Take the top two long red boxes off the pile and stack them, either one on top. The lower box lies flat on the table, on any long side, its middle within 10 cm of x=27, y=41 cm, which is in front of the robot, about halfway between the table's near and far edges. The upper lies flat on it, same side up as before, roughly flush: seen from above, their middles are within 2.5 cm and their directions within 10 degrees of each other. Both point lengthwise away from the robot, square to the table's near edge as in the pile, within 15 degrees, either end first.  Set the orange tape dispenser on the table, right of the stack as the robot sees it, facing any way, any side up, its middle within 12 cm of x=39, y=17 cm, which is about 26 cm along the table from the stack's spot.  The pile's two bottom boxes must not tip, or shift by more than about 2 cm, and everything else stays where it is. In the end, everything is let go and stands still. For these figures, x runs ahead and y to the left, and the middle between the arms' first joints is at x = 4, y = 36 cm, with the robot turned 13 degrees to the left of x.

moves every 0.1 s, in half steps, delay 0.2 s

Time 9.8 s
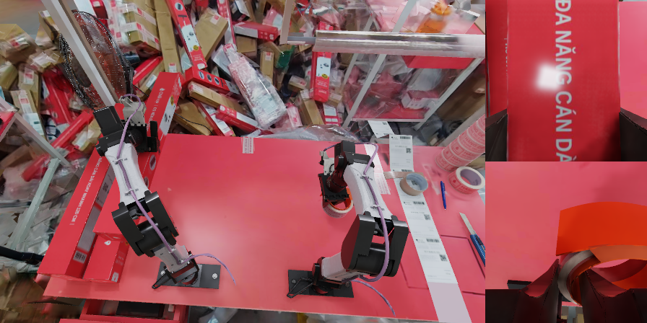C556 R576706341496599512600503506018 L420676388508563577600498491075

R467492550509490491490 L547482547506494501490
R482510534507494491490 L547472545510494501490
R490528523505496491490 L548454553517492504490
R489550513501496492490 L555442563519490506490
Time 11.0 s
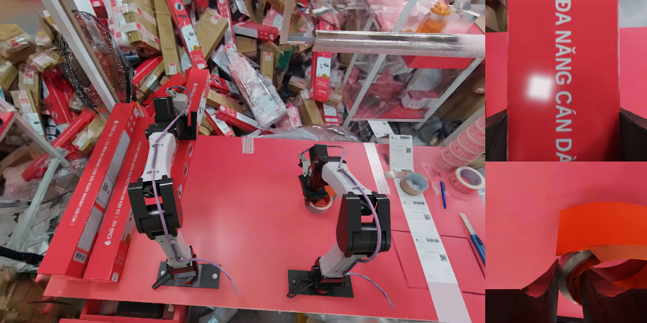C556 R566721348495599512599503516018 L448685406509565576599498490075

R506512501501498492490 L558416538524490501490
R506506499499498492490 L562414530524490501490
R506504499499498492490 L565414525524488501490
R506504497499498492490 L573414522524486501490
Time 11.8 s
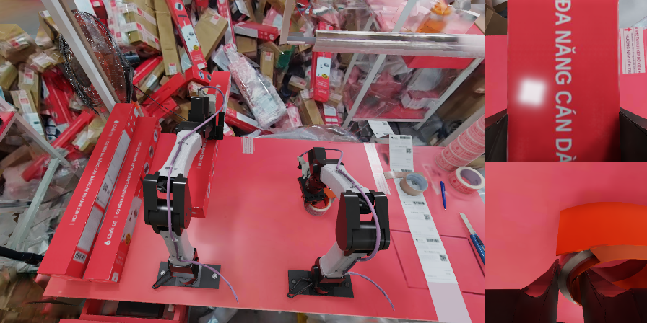C556 R566724348495599512599503516022 L473687408509566575599498489075

R506506495497498494500 L553426484522488500490
R504506498497498494500 L551428470522488498490
R504504498497498494500 L548422461522486498490
R504504498497498494500 L551416452524484497490
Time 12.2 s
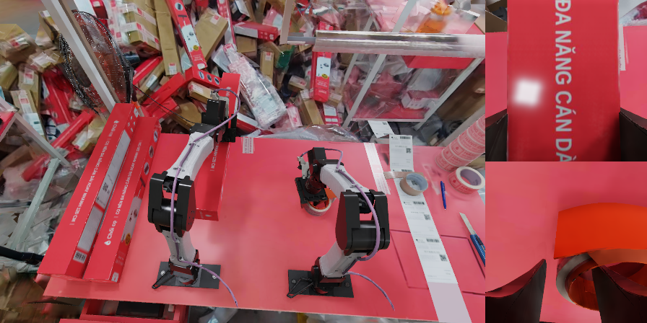C556 R566725348496599512599502515047 L484690405509567574599499489075

R504502498499498494500 L539408466528486495490
R505484506503498494500 L532412456526486495490
R503464512505498493500 L526420447524484495490
R504446520510498495500 L526424439524482497490
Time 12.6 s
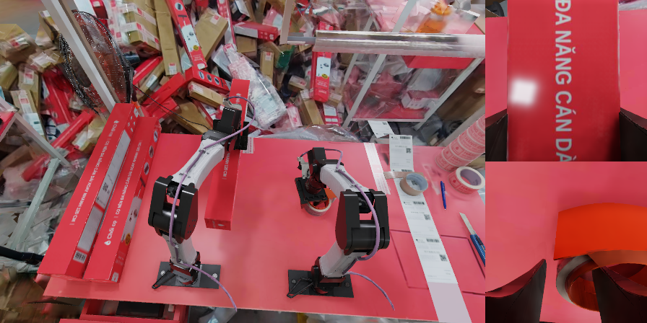C556 R566725348496599511599502515047 L493690398509567574599500489075

R503444526513498495500 L521422451524486495490
R503436528515498494500 L519424448522486496490
R504428520512498495500 L514428440522484496490
R504420516510498495500 L512434428522484496490
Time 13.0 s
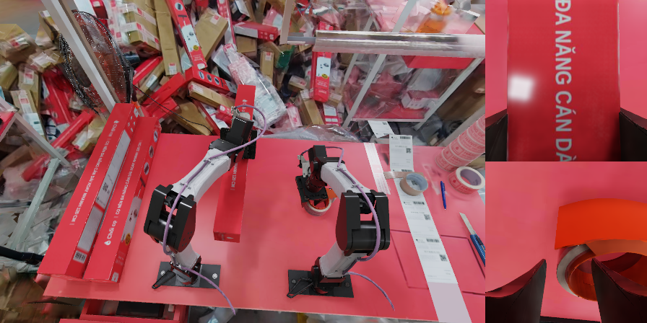C556 R566721348496599512599502515047 L500690388508567574599500489075

R504432520512498495500 L509432449523486493490
R504434518513498495500 L507432451523484493490
R503430514512498495500 L506434445524482495490
R503422512510498495500 L508440429522482496490
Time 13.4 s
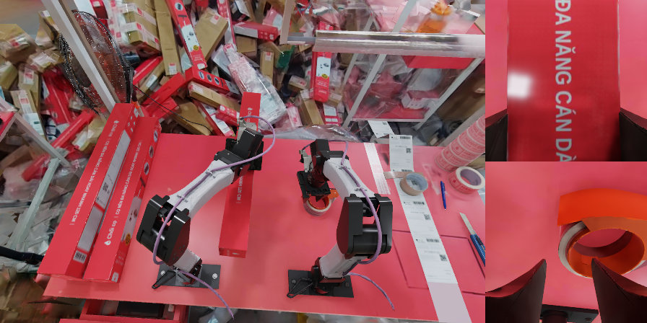C556 R566714349496599512599502515047 L504691377508567574599500489075

R504432516512498495500 L505438449521484494490
R503448514512498495500 L503438453523482491490
R505458506508498495500 L505442449523482493490
R506460501504498496500 L505448435523482493490
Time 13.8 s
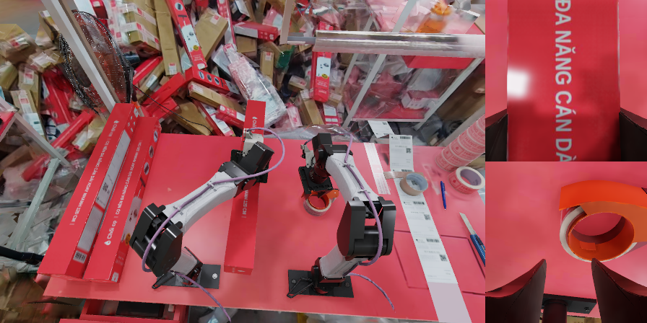C556 R566707349496599512599502515047 L509691365508567574599501489075

R505462508506498495500 L503446455523484491490
R505468512508498495500 L500458464525482491490
R507474509508498495500 L500472464525480493490
R507478507508498495500 L501486454525480493490
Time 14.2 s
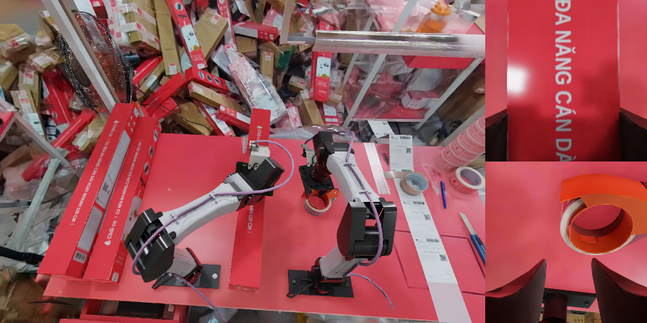C556 R566705348496599511599502515047 L512692354508568573599502488075

R507478507508498495500 L499476470523482491490
R507478505506498495500 L495484488523482491490
R506478503506498495500 L492488503525480491490
R507478505506498495500 L492496505526482495490
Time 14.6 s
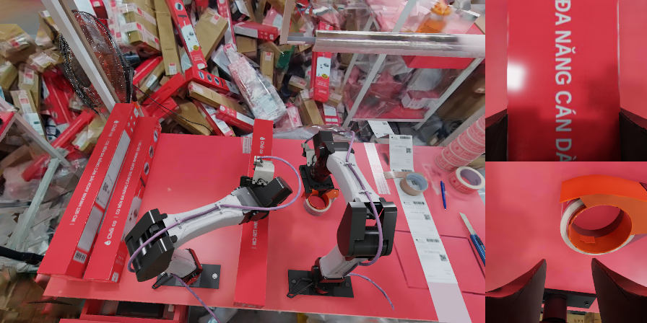C556 R566705349496599511599502515047 L515699345507568573599502489075

R507478505506498495500 L496496504524486495490
R507478505506498495500 L497492508522486498490
R507478505506498495500 L495484513522486498490
R507478505506498495500 L494480517522486498490
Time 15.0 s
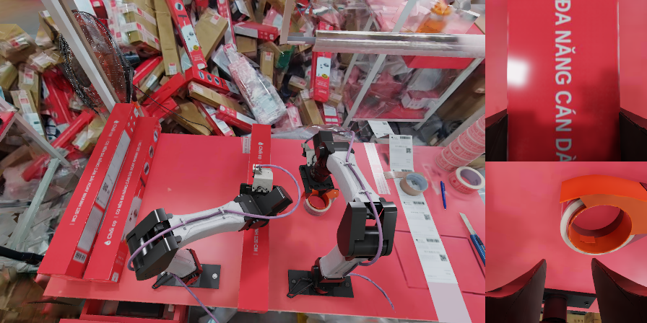C556 R566705349496599511599502515047 L516705343506567574600501491075

R505480508508498495500 L494476521524488497490
R505480506508498495500 L494476519522488498490
R505480506506498497500 L492476519522490500490
R504480504506498495500 L494476519522490500490
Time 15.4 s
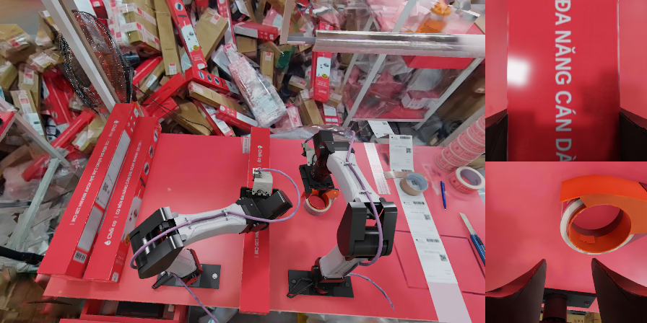C556 R566704349496599511599502515047 L516709342505566575600501492075

R505480506506498495500 L494476519522490500490
R505480506506498495500 L494474519522490500490
R505482506506498497500 L494468519522490500490
R505482506506498497500 L494462519522490500490
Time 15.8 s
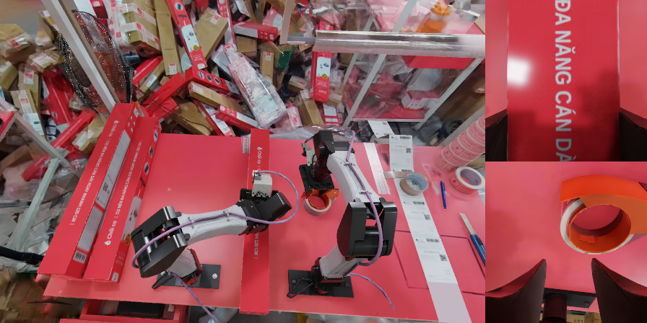C556 R566704349496599511599502515047 L516712342505566575600501492075

R505482506506498497500 L496458519522490498490
R505482506506498495500 L494458521522490498490
R505482506506498495500 L494458521522490498490
R507482505506498495500 L494458521522490500490
R505482506506498495500 L494458521522488500490
R505482506506498497500 L496458521522488498490
R505482506506498497500 L496458521522490498490
R505482506508498497500 L496456521522490498490
R505482506506498495500 L496456521522490498490
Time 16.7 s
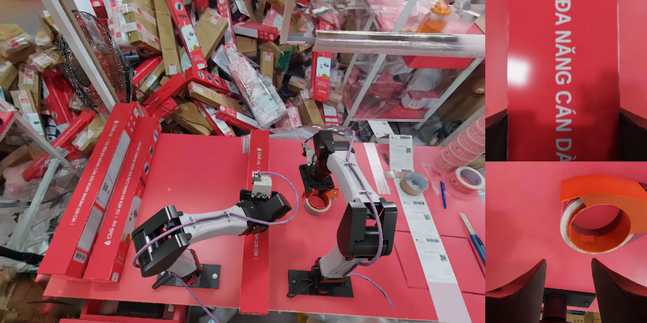C556 R566704349496599511599502516047 L515713342505566575600501492075

R506482503506498495500 L496456521522490498490
R506482503506500495500 L496456521522490498490
R505482506506500495500 L496456521522490498490
R504482504506498497500 L496458521520490498490
R504482504506498497500 L496460519518490498490
R504482504506498497500 L498464518516492496490
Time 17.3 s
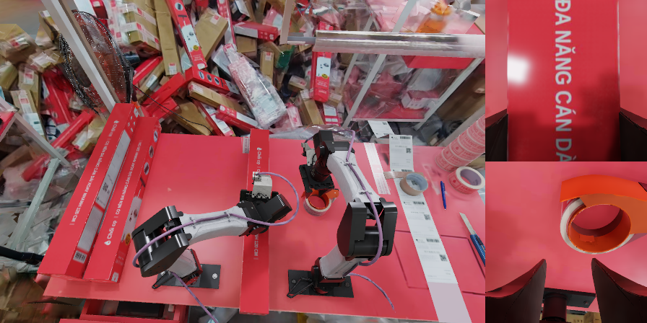C556 R566704349496599511599502516047 L515712342504565576600502493075

R504482504506498495500 L500466516514494497490
R504482504506498495500 L500466514514494497490
R506482503506500495500 L500466514514494497490
R504482504506500495500 L500466514514494497490
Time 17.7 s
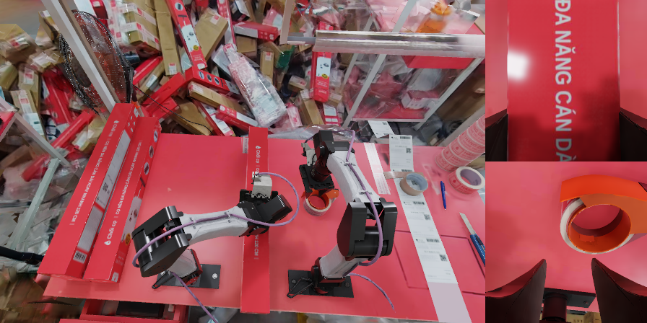C556 R566704349496599511599502516047 L515712343503564577600503494075

R504482504506498497500 L500468514512494497490
R505482506506498497500 L500468514512494497490
R504482504506498497500 L500468514512494495490
R504482504506498495500 L500468514512494495490
R504482504506498495500 L500478514512494495490
R506482503506500495500 L501486514510496495490
R504482504506500495500 L499498512510496497490
